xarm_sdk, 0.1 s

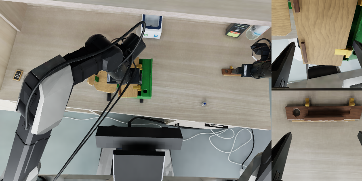R 421 -459 70, 26 -1 -97, -4 -100 0, 97. L 339 30 174, 1 -18 -98, -3 -98 18, 83. Camera 152 -2 830, 23 0 -97, 2 -100 0
right.set_servo_cartesian([421.2, -458.9, 70.2, -179.9, -15.0, -2.1])
right.set_gripper_position(774)
left.set_servo_cartesian([338.8, 29.6, 174.4, 169.6, -0.8, -1.5])
left.set_gripper_position(668)

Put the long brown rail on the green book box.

right.set_gripper_position(782)
left.set_servo_cartesian([338.7, 29.5, 174.5, 169.6, -0.8, -1.5])
left.set_gripper_position(688)
